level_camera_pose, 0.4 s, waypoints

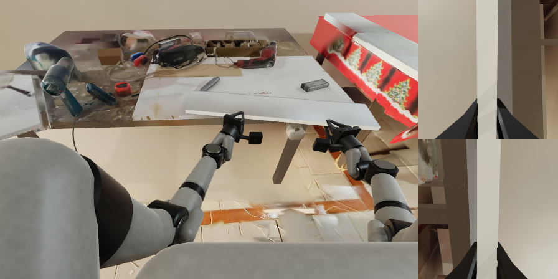R 430 490 560, -21 0 98, 0 -100 0, 16. L 120 490 605, 47 1 88, 0 100 -1, 16. Base. Camera 499, 0 71 70, 100 0 0
R607623390479500598500400500016 L530623401547501588500600499016 B500500500

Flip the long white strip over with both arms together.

R607621390480501598500400501000 L529620401546500589500600500000
